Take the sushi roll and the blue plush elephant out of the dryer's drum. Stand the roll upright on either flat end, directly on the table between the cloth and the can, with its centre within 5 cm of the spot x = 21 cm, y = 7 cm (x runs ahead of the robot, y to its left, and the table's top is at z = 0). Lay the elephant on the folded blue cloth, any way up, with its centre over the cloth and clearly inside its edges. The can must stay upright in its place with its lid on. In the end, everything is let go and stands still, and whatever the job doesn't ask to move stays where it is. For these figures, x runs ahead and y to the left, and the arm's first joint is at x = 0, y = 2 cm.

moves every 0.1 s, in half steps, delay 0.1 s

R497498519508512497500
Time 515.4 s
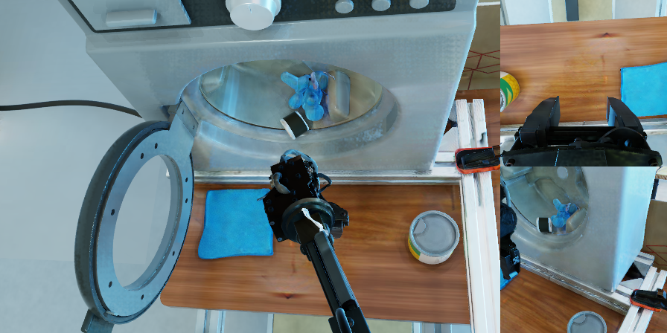C565 R481675296500600497401501514050

R497496538519524494500
R493496550523528494500
R490494551524526492500
R490492551522526491500
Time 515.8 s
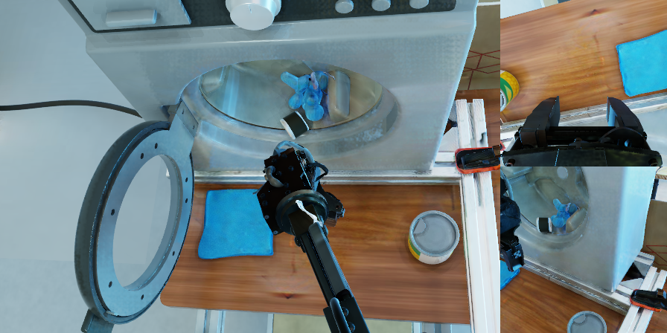C565 R480675304504600508407501536050

R490490551524526492500
R491490549524526492500
R491488549524526492500
R490488551524526492500
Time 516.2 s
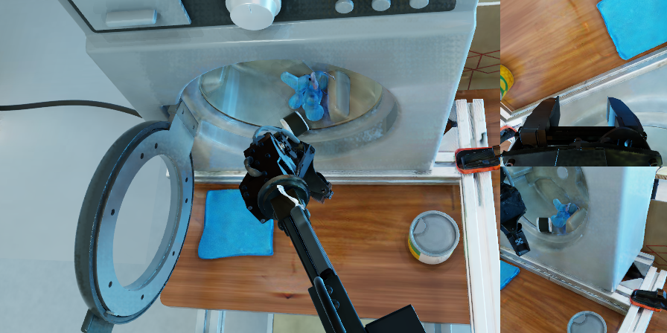C565 R479673313514597521418499557050

R489488550522526491500
R489488550522526491500
R489488548522524491500
R492492530514512494500
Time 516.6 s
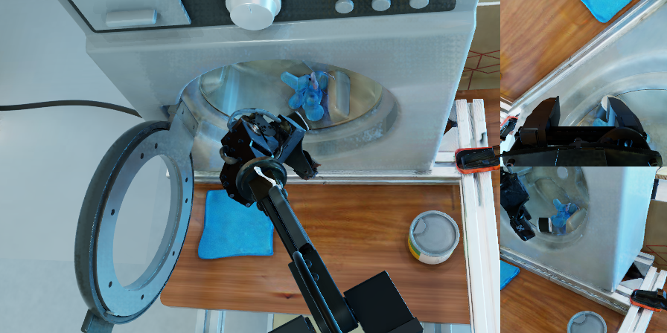C565 R477670324524592532433492573050

R493498523510510494500
R497496528512516493500
R497496528512514493500
R497496519509508495500
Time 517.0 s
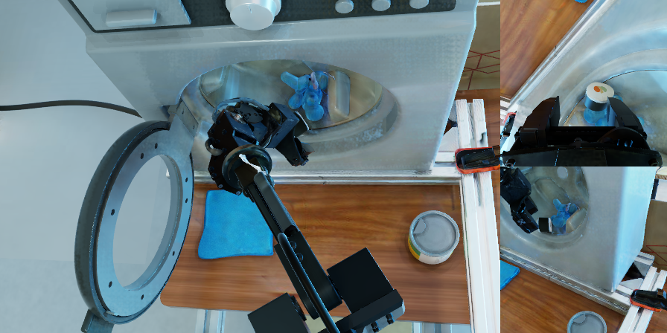C565 R476670329531588535441489580050

R499500515509506495500
R499504515509508495500
R498506513507508495500
R499504515507506495500
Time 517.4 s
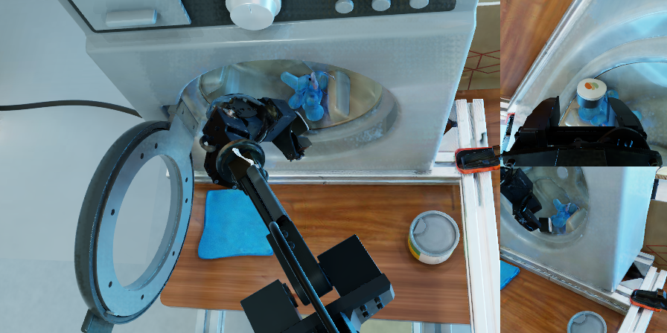C565 R476671332535586537447485584050

R499504515509506495500
R499504511506506496500
R497500505
hold
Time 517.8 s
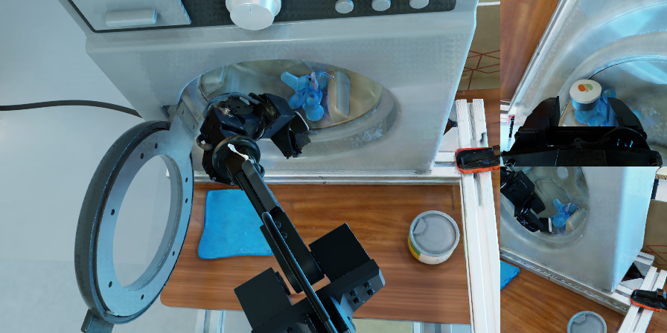C565 R476672333538585537452484586050

R499496502
hold
hold
hold
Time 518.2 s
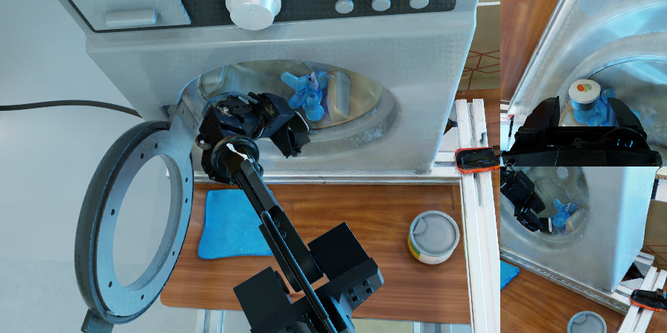C565 R476672334538584538451484585050

hold
hold
hold
R502512501
R501520503
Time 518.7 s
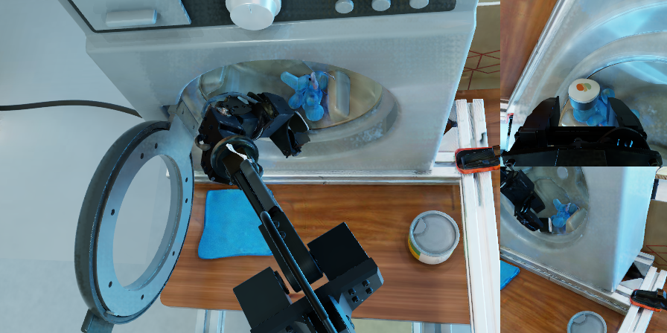C565 R476672334538584539451483585050

R502524501
R501520503
R504518502
R504518502
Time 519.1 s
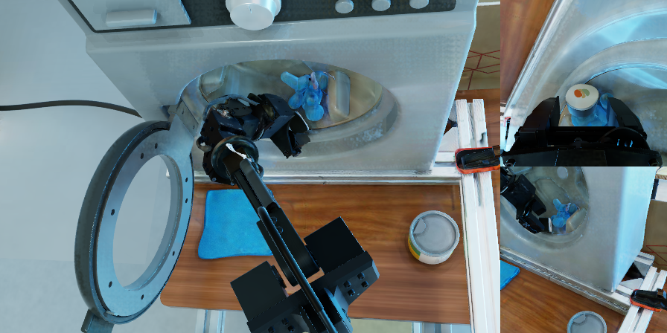C565 R476675335538584539450483585050

R504520500
R504516502
R506514501
R506510501
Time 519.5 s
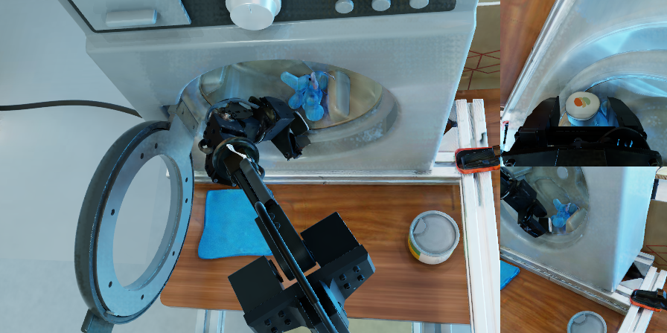C565 R476677335538584539450483585050

R506508501500500500460
R504508500500500500460
R505506498500500500463
R505504498498500499467
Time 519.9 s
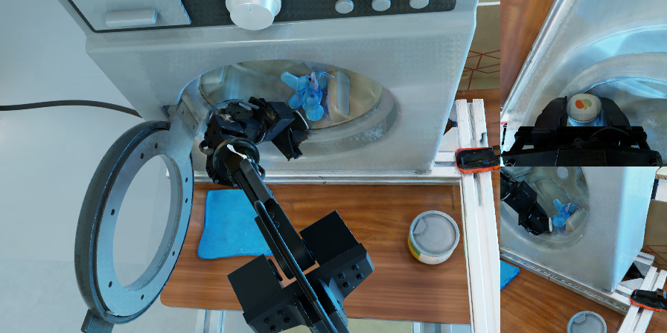C565 R476677335538583540450482585033

R504504500497502501468
R503502499499502502468
R501504498
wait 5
R499490488504502504490
R498478477509506509490
R494478462513516520490
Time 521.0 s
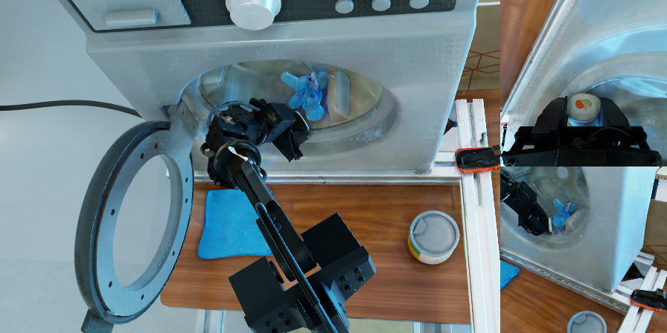C565 R477677332537584541454478586033

R493484452514522527490
R489490445515518532490
R488496443517514533490
R494502439518512536490
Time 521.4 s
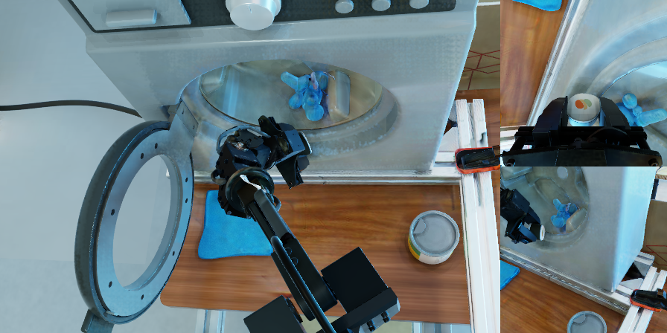C565 R476677323527586544471464588032

R499506439518508536490
R504512442515502537490
R508516448515498537490
R514518453511502537490
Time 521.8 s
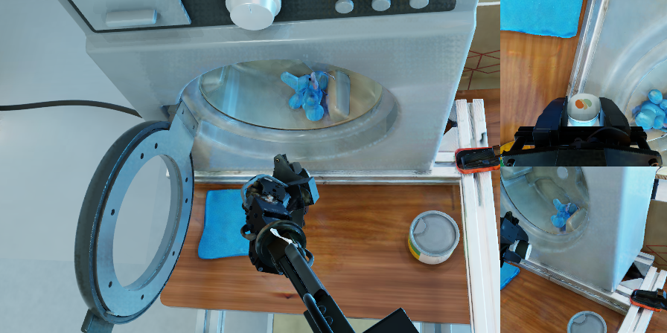C565 R476681310501585553487448584032

R521522457508504538490
R528524467506508538490
R529526472500510536490
R530522484498516535490
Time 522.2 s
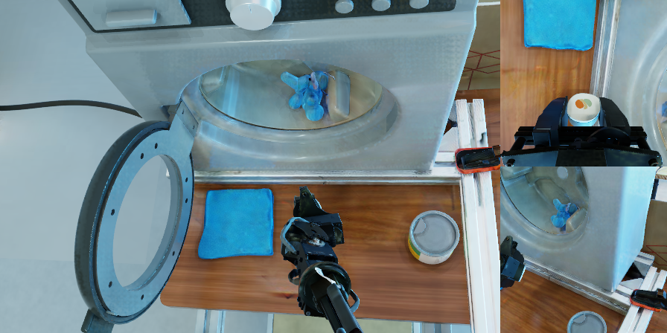C565 R479686304482582554502445583032

R529524487497518534490
R527524491492518534490
R527524491488518534490
R524522496488518534490
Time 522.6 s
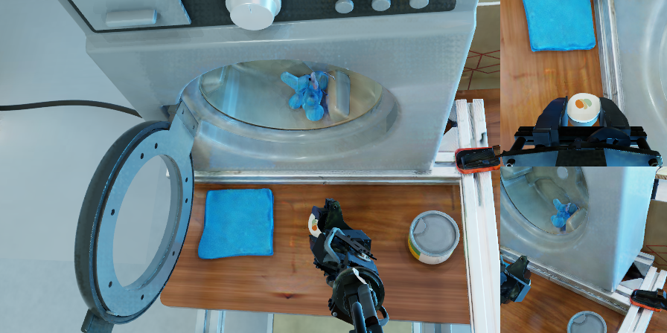C565 R483690302467577554523451584032

R523520498488518534490
R519520498488518534490
R520518501488518532490
R515518501488518534490
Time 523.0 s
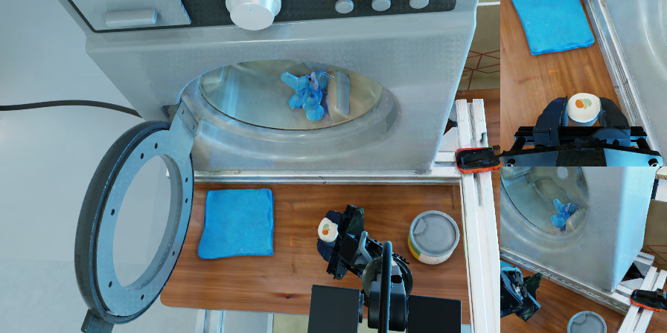C565 R486694301454572552541466585032

R515516505491518536490
R513516504493516537490
R514516507494514535490
R514514507494514535490
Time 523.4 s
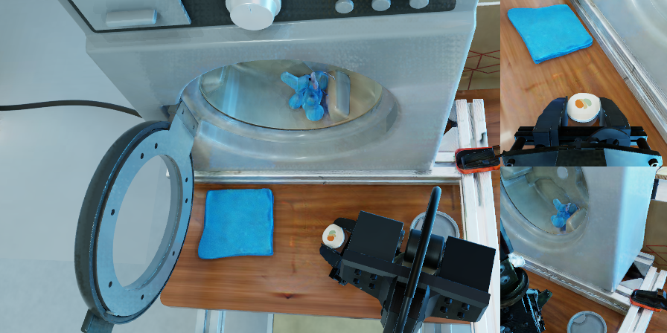C565 R487697300441561552555484582032

R513514506494514535490
R511510505496508521490
R508512506497506510490
R509512509499504506490
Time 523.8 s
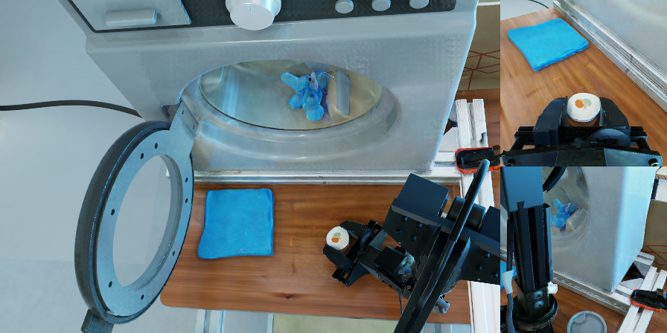C565 R488699300434552554562497579032

R507514508496504507490
R507508508
R506504505
R506502505
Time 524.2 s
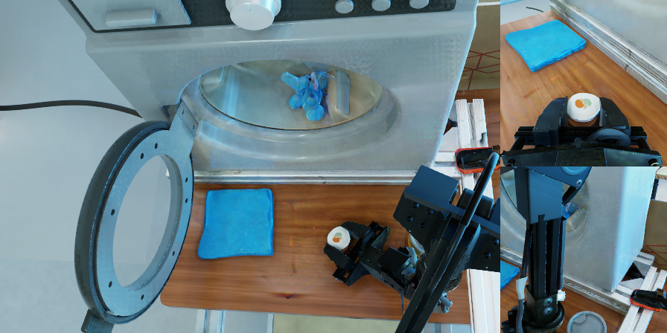C565 R488700300433550554563501577032

R506502505
R505502507
R505502507
R504502504
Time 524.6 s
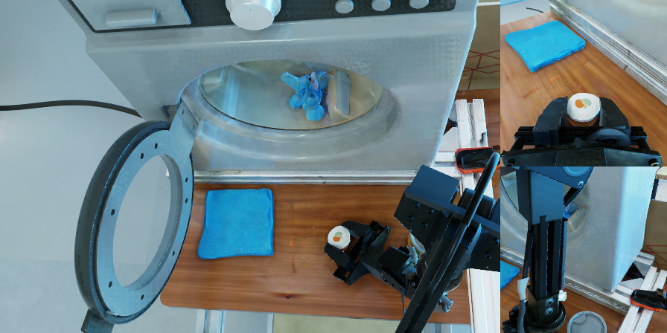C565 R488701300433550555563500578032

hold
hold
R502500501500500500516
R502500501501500498516
R500500500500500500514
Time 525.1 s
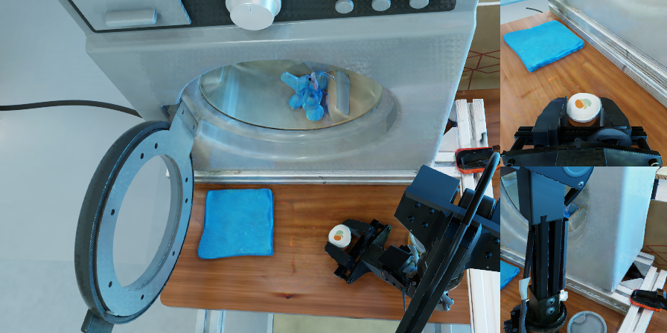C565 R489701301433550555563500577045

hold
hold
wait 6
R499480497504502496500
R498458495511506492500
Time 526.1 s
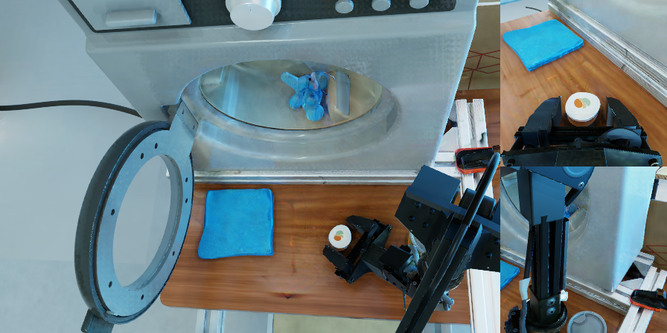C565 R489700301433550555563499577047

R475444514518506482500
R452444530518508478500
R438440549525500477500
R443440561531502478500
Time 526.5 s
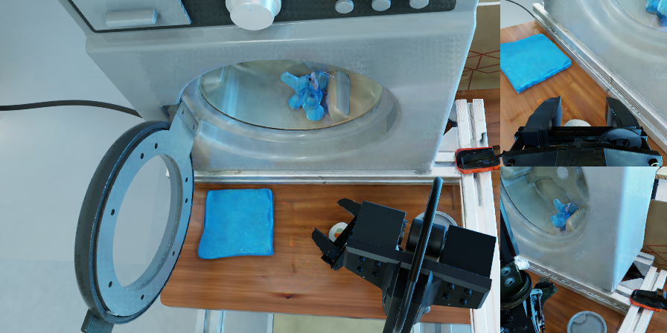C565 R484689307445551566568481571047

R464436572529512481500
R480434577528516485500
R497430579525522486500
R504436573518524487500
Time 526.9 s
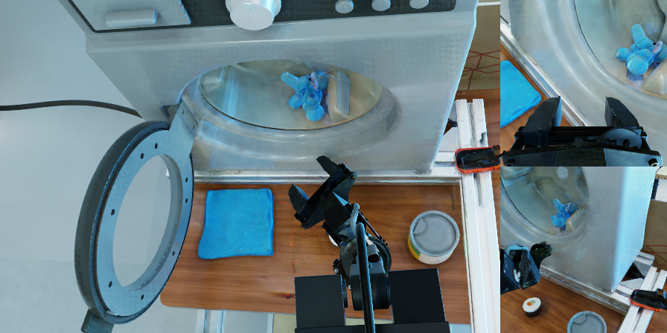C565 R482677324465545582576462553047

R507442566510520489500
R509452558505516489500
R506468541504512493500
R500482522502504496500
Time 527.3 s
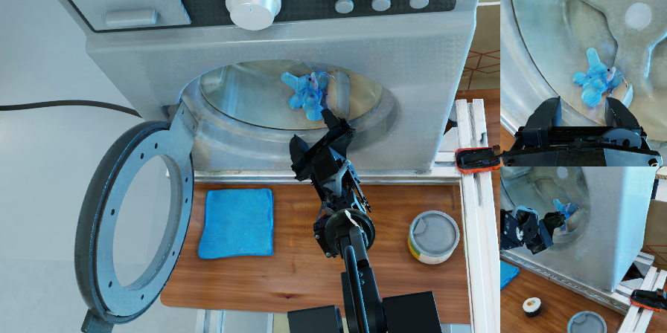C565 R484669334477544587579456543047

R496494513498500495500
R496496513497502496500
R497496514497502496500
R496496512
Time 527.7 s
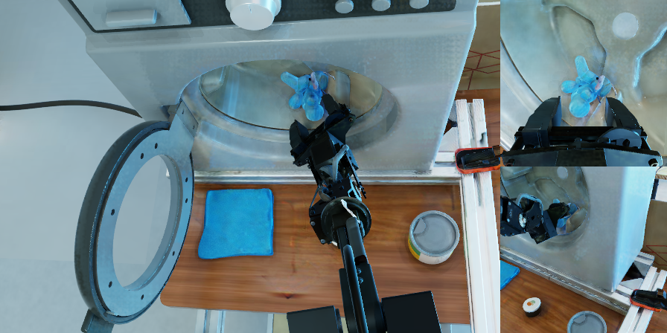C565 R484668337480545587579456542047

R495498506
R497502501
R496502500
R496500500
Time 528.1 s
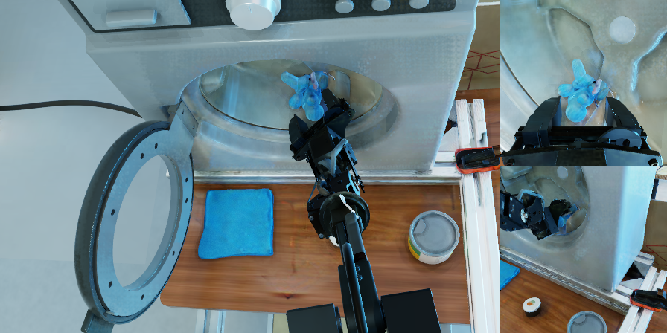C565 R484668338480545587579455542047

hold
hold
R496502498
hold
hold
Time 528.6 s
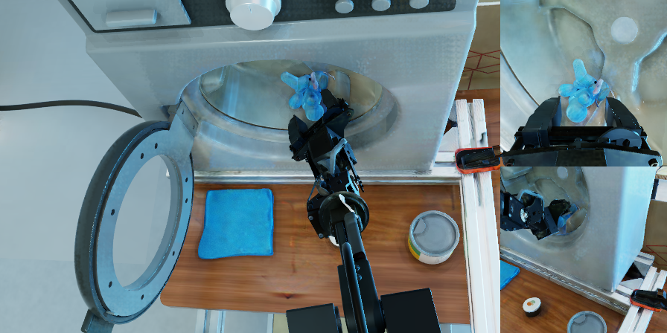C565 R484668338480545587579455542047

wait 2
R496504512
R494510521
R493512523
R495510520
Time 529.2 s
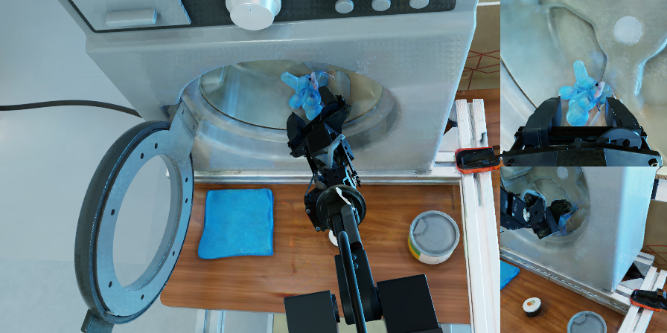C565 R483669341480546586579455542047

R496508516
R495504515
R495504515
R495504515
